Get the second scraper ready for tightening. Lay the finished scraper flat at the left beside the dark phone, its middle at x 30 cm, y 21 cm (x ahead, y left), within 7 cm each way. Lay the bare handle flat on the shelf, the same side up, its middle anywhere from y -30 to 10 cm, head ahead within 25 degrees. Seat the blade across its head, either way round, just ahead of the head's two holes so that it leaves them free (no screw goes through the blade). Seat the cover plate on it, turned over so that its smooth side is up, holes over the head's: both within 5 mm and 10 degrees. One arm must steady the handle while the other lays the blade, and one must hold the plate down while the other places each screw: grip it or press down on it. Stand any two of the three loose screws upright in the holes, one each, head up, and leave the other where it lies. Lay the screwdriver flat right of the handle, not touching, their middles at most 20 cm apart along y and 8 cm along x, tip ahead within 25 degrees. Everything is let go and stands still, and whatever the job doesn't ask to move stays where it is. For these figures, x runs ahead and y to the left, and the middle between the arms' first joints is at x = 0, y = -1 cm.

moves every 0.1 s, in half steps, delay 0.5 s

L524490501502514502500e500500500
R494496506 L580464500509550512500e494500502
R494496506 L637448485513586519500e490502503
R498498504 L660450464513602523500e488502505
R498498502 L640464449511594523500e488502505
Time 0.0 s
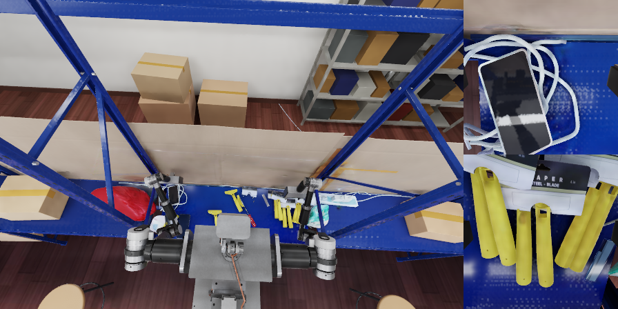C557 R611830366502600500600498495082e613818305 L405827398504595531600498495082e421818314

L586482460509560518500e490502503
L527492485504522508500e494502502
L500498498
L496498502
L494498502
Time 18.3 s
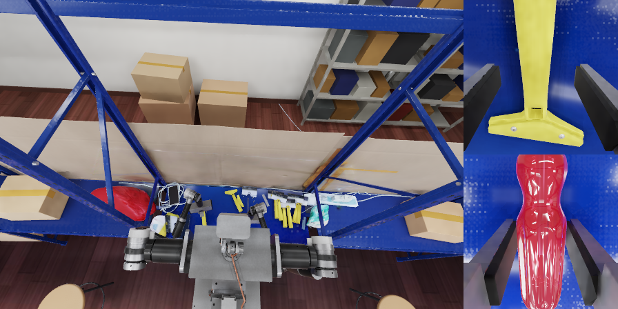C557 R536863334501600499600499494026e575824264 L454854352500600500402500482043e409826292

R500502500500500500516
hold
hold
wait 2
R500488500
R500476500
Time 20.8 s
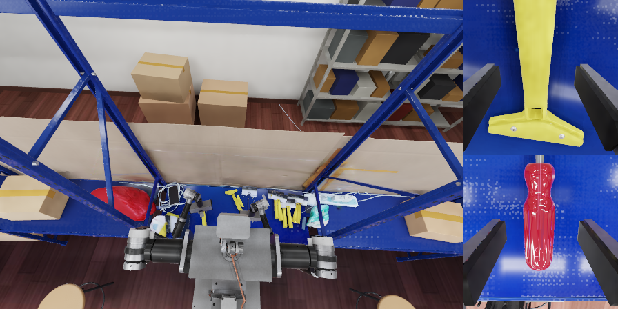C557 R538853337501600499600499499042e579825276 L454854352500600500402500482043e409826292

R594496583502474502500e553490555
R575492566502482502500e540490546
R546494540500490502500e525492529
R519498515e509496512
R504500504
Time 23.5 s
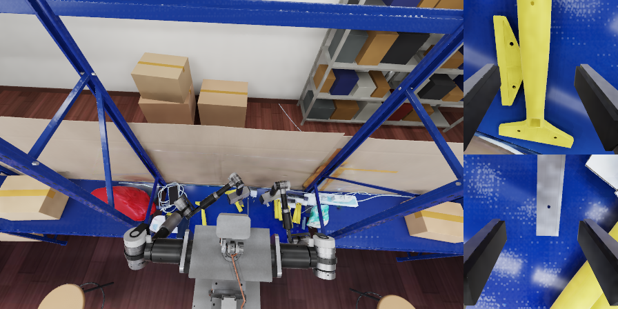C557 R573856370500600499593501537042e598823296 L517847369500600500409500459043e439801336

L520592467e502528462
L520602459e502530458
L507548476e501514478
L500508492
hold
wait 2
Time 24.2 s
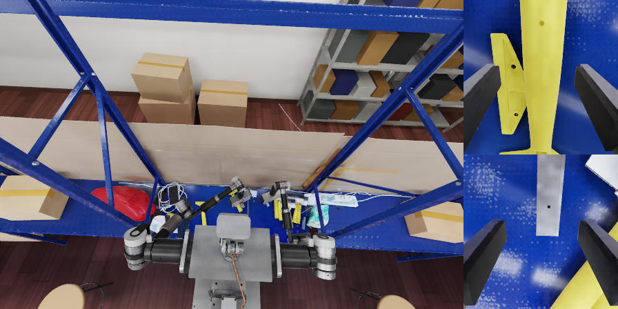C557 R573856370500600499593501537042e598823296 L521862363500600499409500459043e440804332

L500500500500502500494
L500500500500502500494
L500500500500500500488
L500500500500500500488
L500500500500500500488
L500500500500500500488
L500500500500500500488
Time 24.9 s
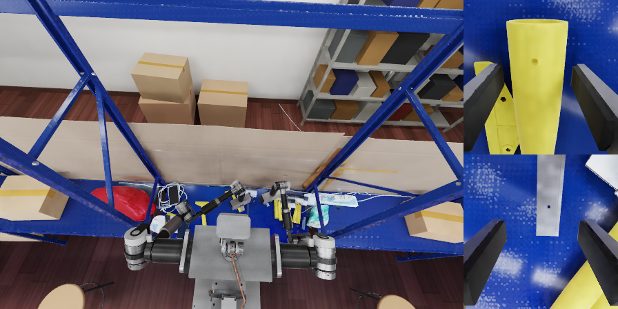C557 R573856370500600499593501537042e598823296 L521863363500600499409500459038e440805330

L500500500500500500494
L500500500500500500494
L500488500500500500494
L502476500500500500504
L502480502
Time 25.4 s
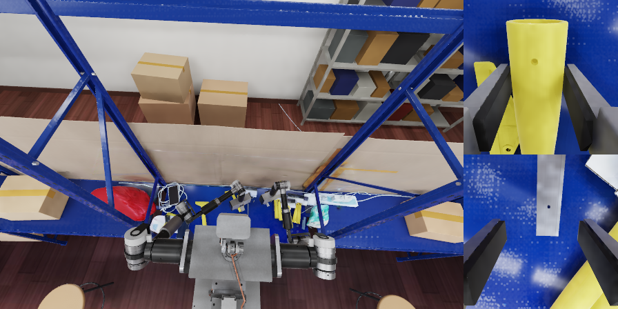C557 R573856370500600499593501537042e598823296 L521863363500600499409500459027e440805330

L502480502
L502474500e495488520
L502480500e493488522
L498494504
hold
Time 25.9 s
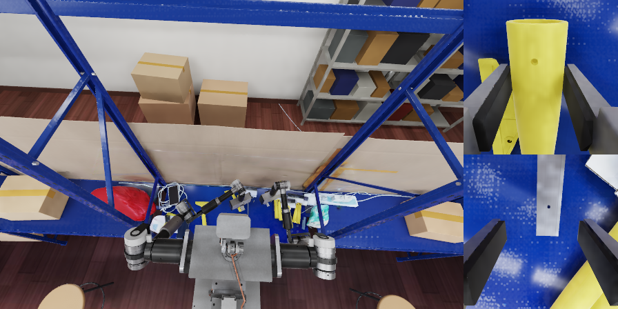C557 R573856370500600499593501537042e598823296 L521860363500600499409500459027e440804331

hold
hold
L493502488500504500500e492510490
L472510455498514498500e474536465
L448516417496524498500e454562432
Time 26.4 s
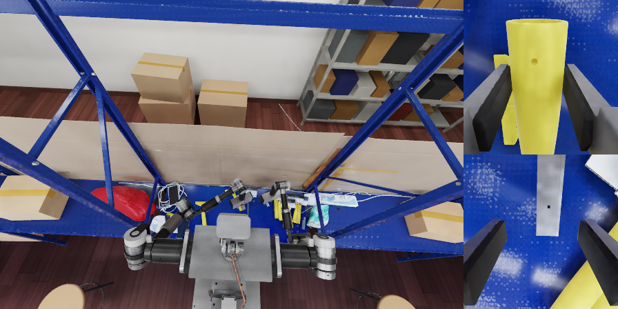C557 R573856370500600499593501537042e598823296 L522855363500600499409500459027e439805332

L427518396494526498500e445572409
L420514392494526498500e441568399
L427510408496520498500e449552408
L455504438498510498500e467532438
L483502475e489512475
L496502496
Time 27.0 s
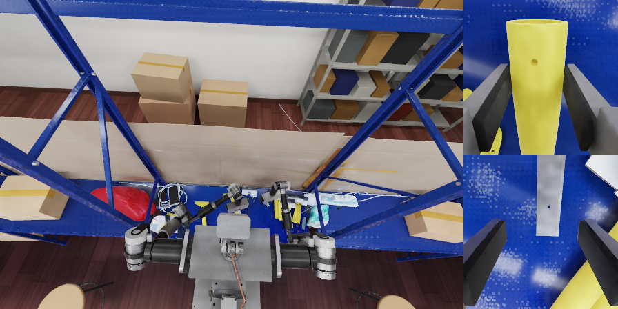C557 R573856370500600499593501537042e598823296 L511857348501600498403500474027e433812323

hold
hold
hold
R500500500500500500494 L502502500
R500500500500500500494 L500506498
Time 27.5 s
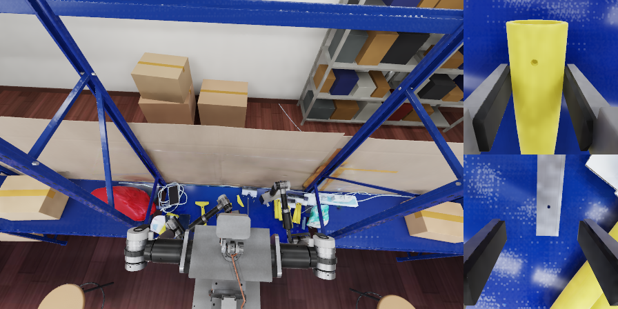C557 R573856370500600499593501537042e598823296 L500859335501600495401500484027e424821308

L500508498
L500506500498502500500
L500506500
L500506500
L500504498
L500504500e493498512
L500506500e493498512
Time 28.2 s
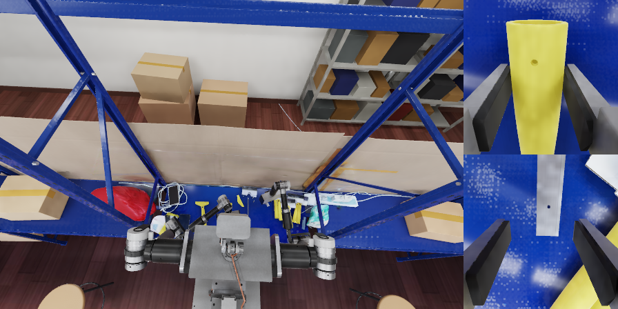C557 R573856370500600499593501537036e598823296 L501859335501600495401501485027e424821308

L498506502
L500506500
L500504498
L500504498
L500506500
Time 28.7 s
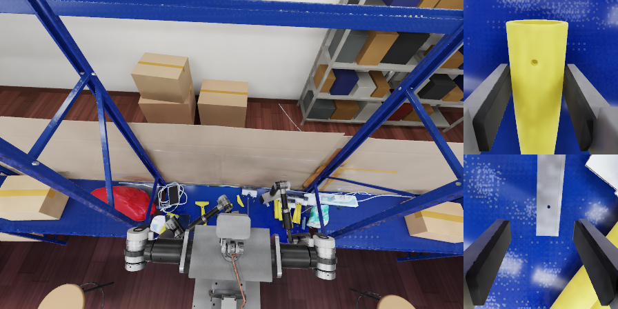C557 R573856370500600499593501537036e598823296 L501861334502600495401501485027e423821309

L500504500
hold
Le497498510
Le497498510
hold
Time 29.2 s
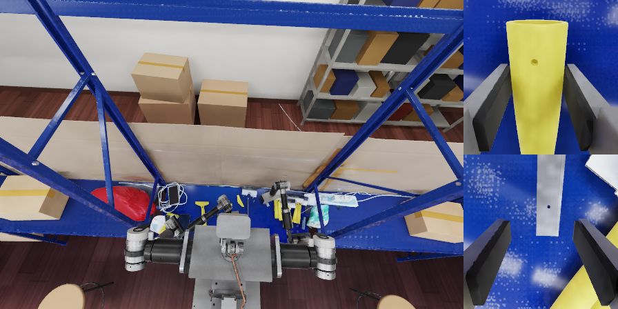C557 R573856370500600499593501537036e598823296 L501862334502600495401501485027e423821309

hold
hold
hold
R502512502500502498500e500502496
R506536508500504498500e501504490
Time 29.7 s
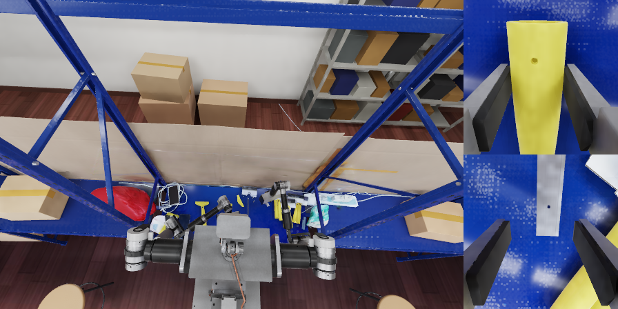C557 R573856370500600499593501537036e598823296 L501862334502600495401501485027e422821310

R506540508500506500500e501504488
R504520502e500502494
R500504498
hold
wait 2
R500504500
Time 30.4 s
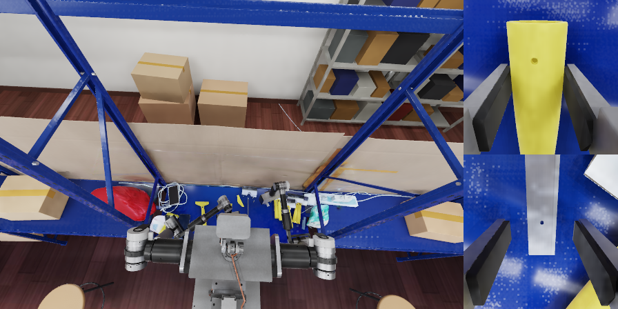C557 R574862371500600499594500535036e598823295 L501862334501600495401501485027e422821310

R500506500
R500504500
R500504502
R498506500
R498504500
R500504500
R500506500
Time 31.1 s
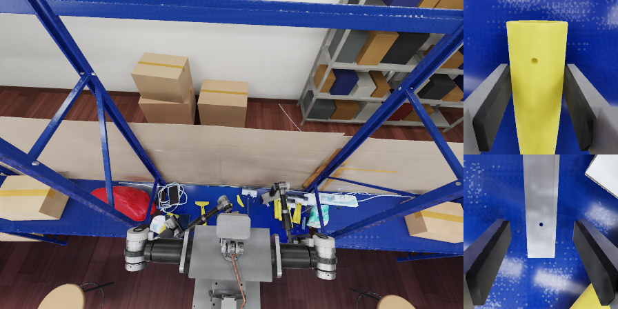C557 R574863372500600499594500535036e598823295 L501862334501600495401501485027e422821310

R500504500
R500504500500498500500
R500504500
R500504500
R500506500
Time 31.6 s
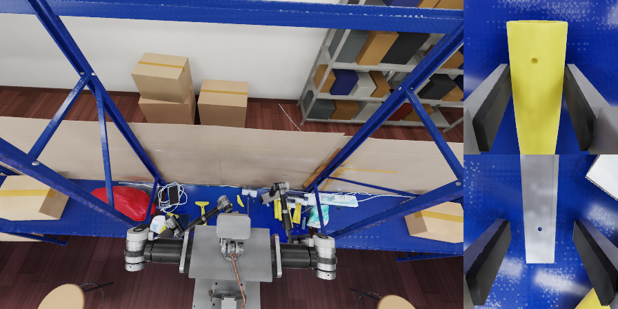C557 R574864372500600499594500534036e598823294 L501862334501600495401501485027e422821310

hold
hold
hold
hold
hold
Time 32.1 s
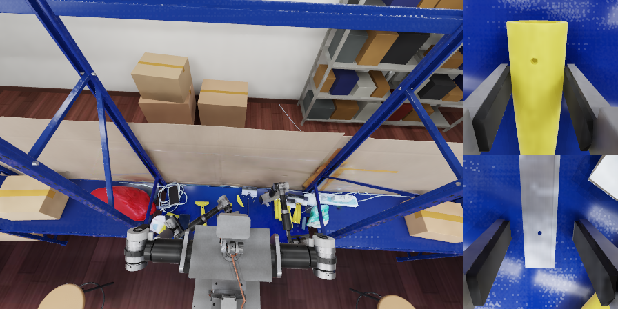C557 R574865372500600499594500535036e598823294 L501862334501600495401501485027e422821310

R500500500498500500495
R500500500498500500495
R498500500500498500493
R498500498500498500493
R500502498500500500493
R500502500500500500493
R500500498500500500493
R500500498500500500493
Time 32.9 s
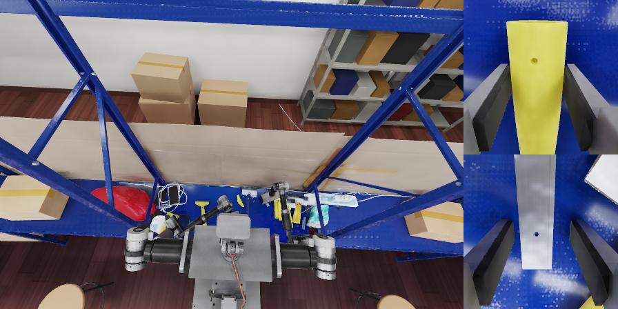C557 R575865372501600499594500535028e598823294 L501862334501600495401501485027e422821310

R498502500500500500493
R500500500500500500495
R500500500500500500495
R500488500500500500507
R500476500
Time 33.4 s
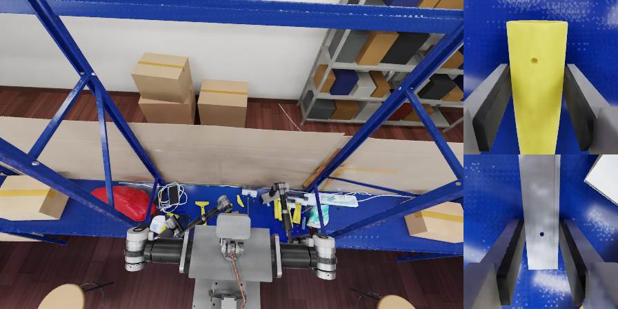C557 R575865372501600499594500535019e598823294 L501862334501600495401501485028e422821310

R500476502502498502500
R500474504
R500472504
R500476504
R500488502
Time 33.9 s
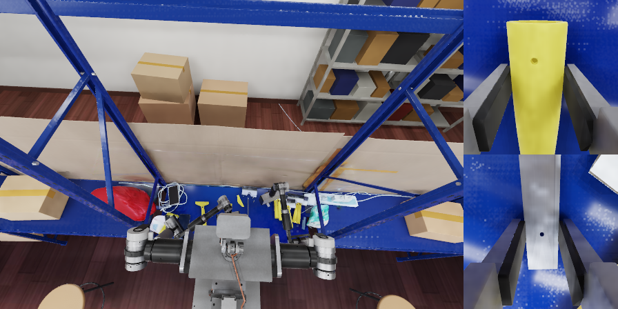C557 R575864371501600498594500535019e598823295 L501862334501600495401501485028e422821310

R500496502
hold
hold
hold
hold
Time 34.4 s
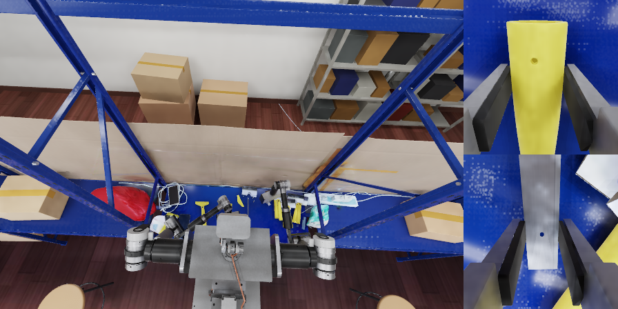C557 R575858372500600499593500536019e598822297 L501862334501600495401501485028e422821310

R474500505500490502500e492498506
R409502517498464508500e473490529
R335502522497436512500e449478557
R289498519497418512500e428466574
R278494505499408510500e420454580
R293492491500408504500e420446578
R335496482500420498500e427444570
R383498484502438496500e443452553
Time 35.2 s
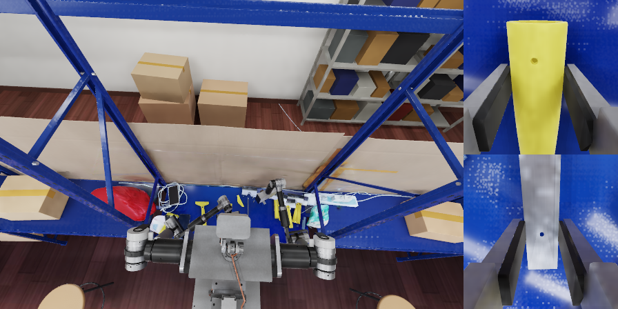C557 R555858375494600497580506559019e592819304 L501862334501600495401501485028e422821310

R435498491502464496500e465470530
R480498497500488498500e487488511
hold
hold
hold
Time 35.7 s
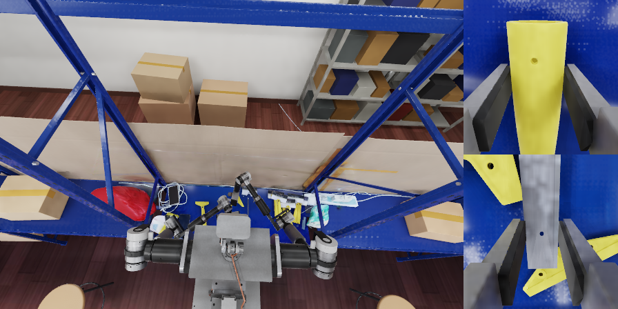C557 R505858372496599490512510599019e574809321 L501862334501600495401501485028e422821310

hold
R494508496500498500500e498500498
R485522489500494500500e492502492
R485524487500492498500e492504490
R492510492e496502496
R498502498
hold
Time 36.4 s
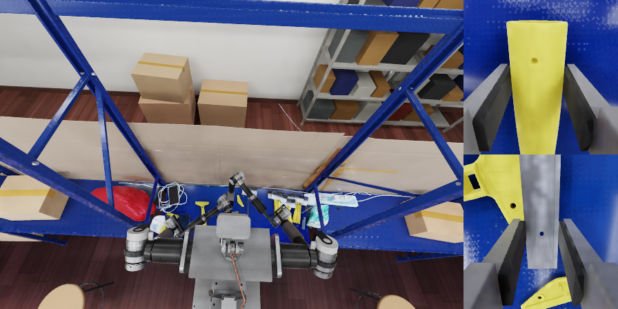C557 R503859372497599490508510599019e571806323 L501862334501600495401501485028e422821310

hold
hold
R500502498
R498502498
R498504498
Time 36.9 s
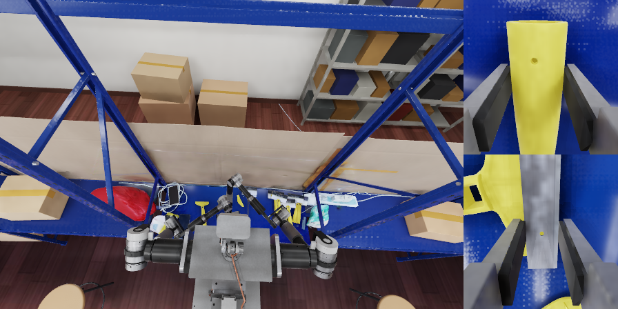C557 R502861371498600490505510599019e570806323 L501862334501600495401501485028e422821310

R498504498500502502500
R498504498e512498509
R498504498e513496513
hold
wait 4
R500500500500500500514
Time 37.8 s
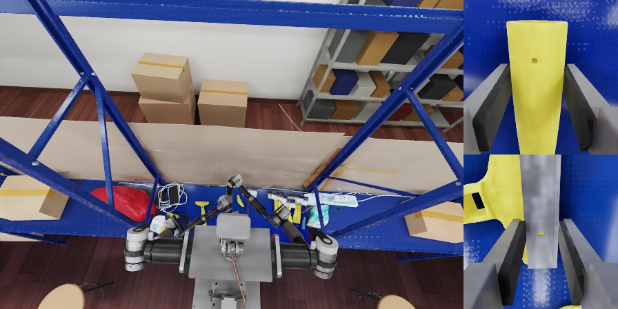C557 R501862370497599490506510599019e571806324 L501862334501600495401501485028e422821310

R500500500500500500507
hold
hold
hold
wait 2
R498488500
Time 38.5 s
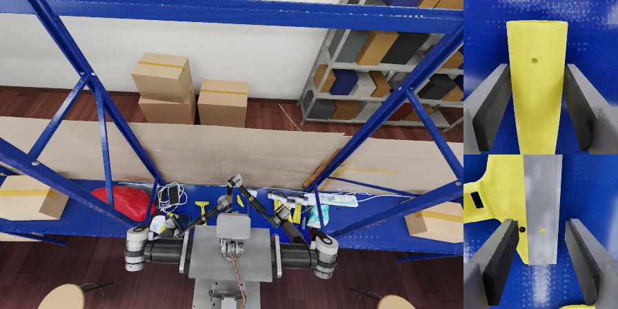C557 R501863370497599490506510599026e571806324 L501862334501600495401501485028e422821310

R498476498
R500478500
R498478500
R498474500e511490517
R498478500e515490519
R502490504
hold
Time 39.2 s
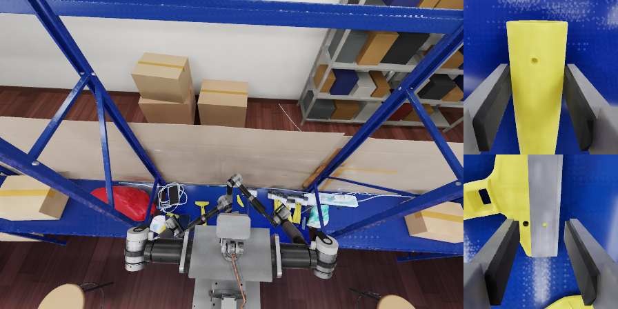C557 R501859370497599490506510599026e571805325 L501862334501600495401501485028e422821310

hold
hold
R502500500502504502500e504504496
R506500504502518500500e501510490
R514500507502534498500e497512482
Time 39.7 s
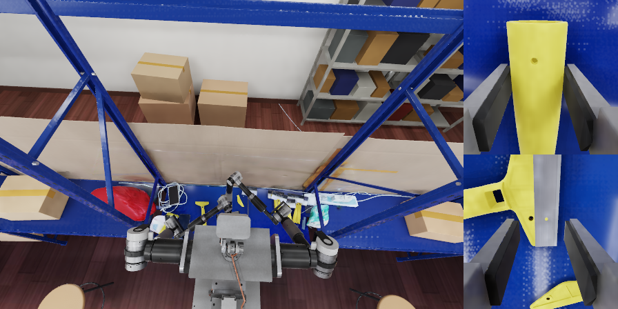C557 R500855370497599490506510599026e572804327 L501862334501600495401501485028e422821310

R523498511504546498500e499518474
R531500512504556498500e498520470
R539502514502564498500e500522466
R547504514502568496500e498520466
R549504514502566496500e498520466
R551506509502562496500e500518466
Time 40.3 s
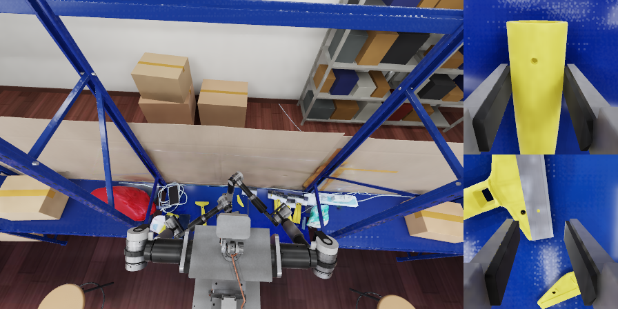C557 R503855372497600494529507595026e572806324 L501862334501600495401501485028e422821310

R548506508502554496500e500516470
R536506504502542498500e501512476
R522504501502526498500e501508486
R510502499500508500500e502504494
hold
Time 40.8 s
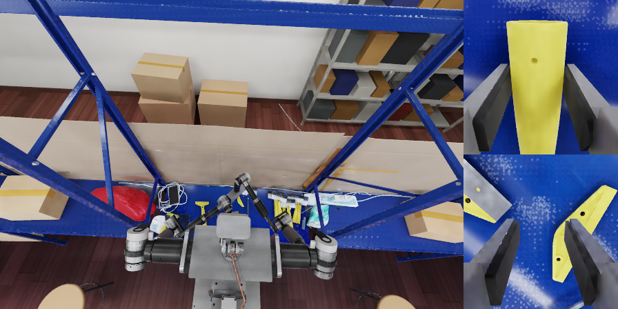C557 R516855376499600498580502560026e572811316 L501862334501600495401501485028e422821310

hold
hold
hold
R500506500500502500510
R502510498500502500510
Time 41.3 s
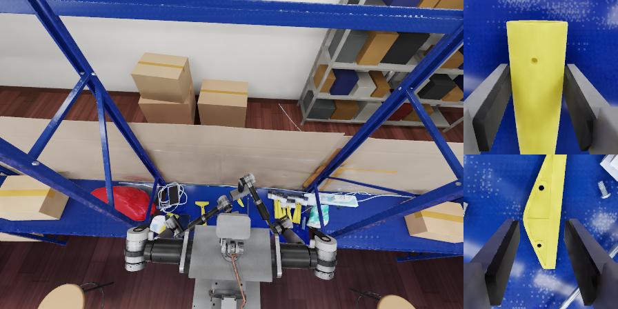C557 R521856376501600499590500543026e572813312 L501862334501600495401501485028e422821310

R502510498
R500510498500502500500
R500510498e520502509
R502510498e525502513
R504506502502502498500
R502504502
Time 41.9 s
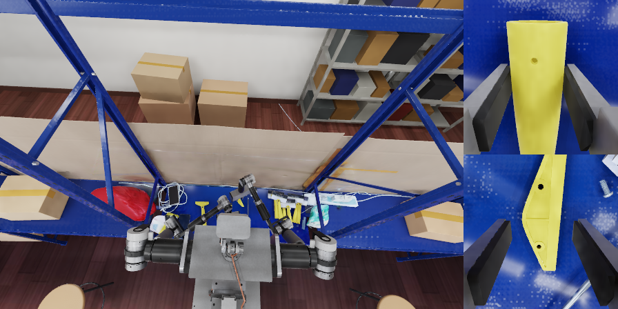C557 R521858376500600499591500542036e573813312 L501862334501600495401501485028e422821310

R500506500
R500506498
R500506498e516500509
R500504500e519498513
R504504502
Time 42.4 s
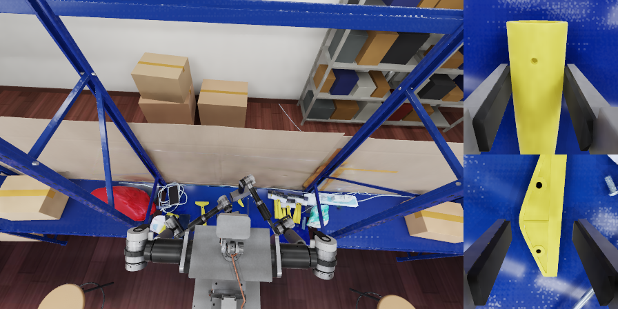C557 R522860376501600499592500540036e576814313 L501862334501600495401501485028e422821310

R502504500500502500500
R502504500
R500504500
R500506500e512500507
R500506498e514498509
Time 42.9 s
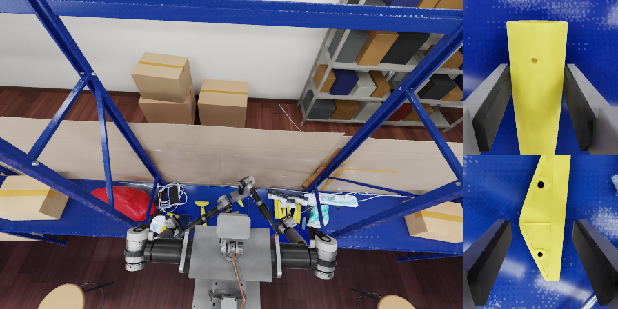C557 R522861375501600499592500540036e578814314 L501862334501600495401501485028e422821310

R504504500500502500500
R502504500
hold
hold
hold
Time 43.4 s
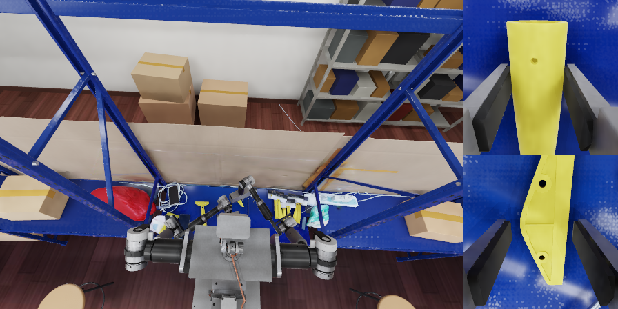C557 R522863375501600499592500540036e579814314 L501862334501600495401501485028e422821310

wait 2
R500504500
R498504500
R498504500
R500504500
R500504498
R498504498500498500500e510498509
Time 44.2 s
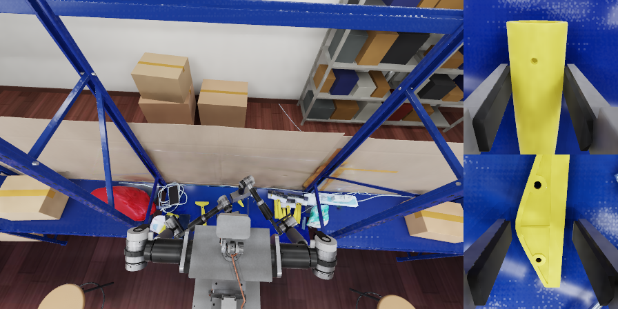C557 R522863375500600499592500539036e580814314 L501862334501600495401501485028e422821310

R498504500e513496511
R502504504
R502504500
R502504500
R500504500
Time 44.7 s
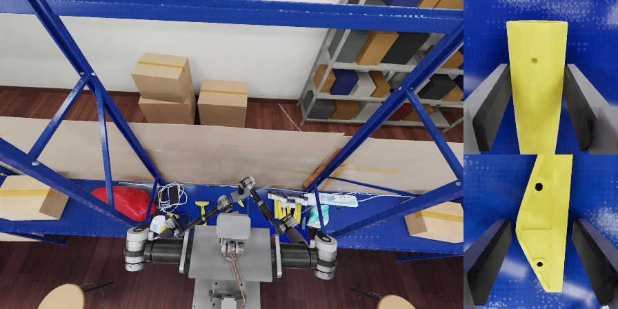C557 R521865374500600498592501539036e580814314 L501862334501600495401501485028e422821310

R500504500
hold
Re506496508
Re506496508
hold
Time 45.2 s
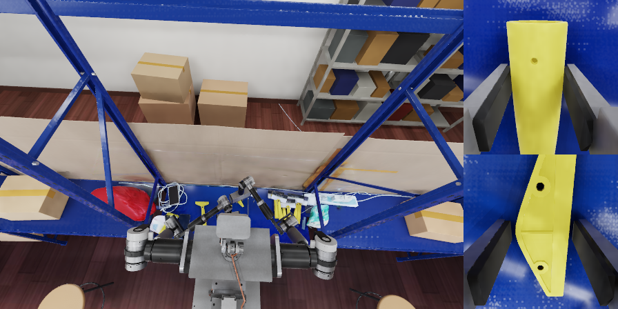C557 R521865375500600499592500539036e582814315 L501862334501600495401501485028e422821310

hold
hold
R500502500500498498495 L500500502500502500515
R500502500500498498495 L500500500500502500515
R500500500500498500492
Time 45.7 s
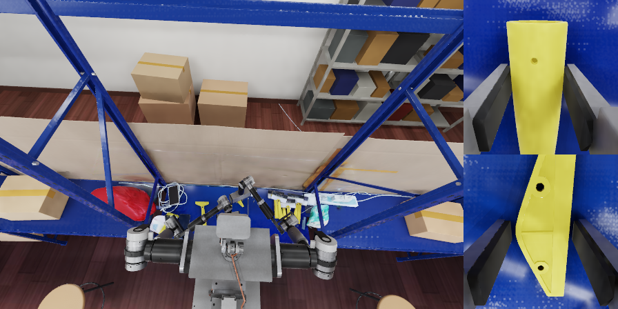C557 R521865375500600499592500539036e582814316 L501862334501600495401501485028e422821310

R500498500500500500492
R498498498500498500492
R500500498500498500495
R502502500500500500495
R500488500500500500506 L500488500
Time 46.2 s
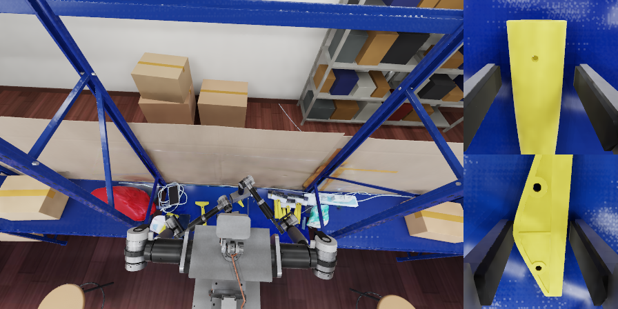C557 R522865375501600499592500539029e582814316 L500862334501600495401501485042e422821310

R498476500 L500478500
R498476500 L502476502
R498476502 L504474500
R498474500 L502472500
R498476500 L502476502
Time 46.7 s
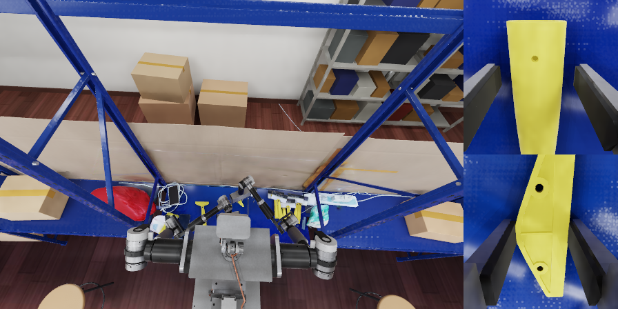C557 R522865375501600498592500540029e582814316 L500862334501600495401500485042e422821310

R498488502 L502488502
Re508498508
Re508498508
hold
hold
